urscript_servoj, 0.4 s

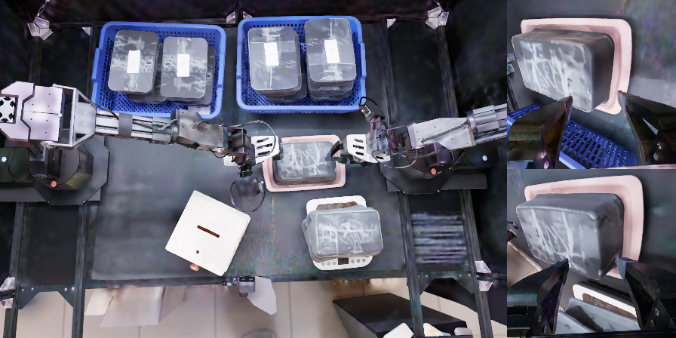R joints 4 -41 73 -9 24 103, -10 -240 72, 1 55 -84, -3 -84 -55, 54. L joints 1 21 10 -2 26 88, 1 -72 71, -2 -53 -85, -6 85 -53, 54. Camera -208 -14 952, 20 -1 -98, -3 -100 1
servoj([0.0767, -0.7130, 1.2681, -0.1539, 0.4216, 1.8060]) # right
rq_move(26) # right
servoj([0.0115, 0.3666, 0.1716, -0.0421, 0.4613, 1.5426]) # left
rq_move(26) # left

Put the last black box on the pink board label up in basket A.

rq_move(29) # right
servoj([-0.0193, 0.4032, 0.1304, 0.0084, 0.4438, 1.5608]) # left
rq_move(28) # left
